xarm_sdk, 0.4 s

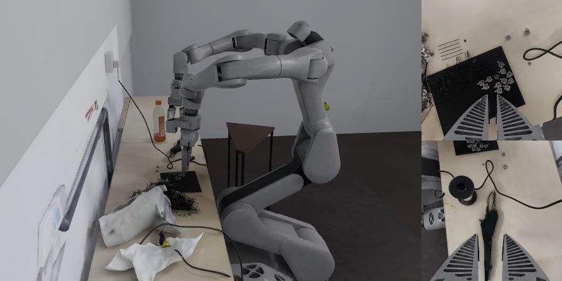R 486 -335 102, 10 21 -97, 98 -17 6, 49. L 463 11 48, 10 -3 -99, -33 -94 -1, 13. Camera 547 1784 816, -10 -93 -34, -99 11 0
right.set_servo_cartesian([485.9, -335.4, 102.4, 176.5, -13.1, 80.7])
right.set_gripper_position(345)
left.set_servo_cartesian([463.4, 11.0, 47.7, -179.7, -6.0, -19.5])
left.set_gripper_position(93)

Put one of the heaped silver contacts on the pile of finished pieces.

right.set_servo_cartesian([483.3, -334.1, 99.9, 176.9, -13.2, 80.7])
right.set_gripper_position(357)
left.set_servo_cartesian([465.4, -2.3, 44.4, -180.2, -5.9, -18.9])
left.set_gripper_position(106)
